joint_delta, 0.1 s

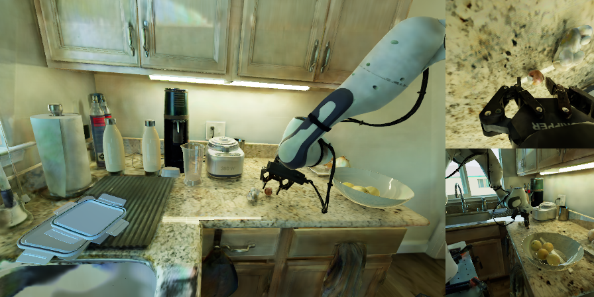R joints 36 40 -16 -114 25 168 42, 634 194 28, 28 3 -96, 64 74 21, 54. Camera 90 690 427, 87 -39 -31, -39 -92 7

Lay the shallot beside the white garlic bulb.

R583392425419471459532499
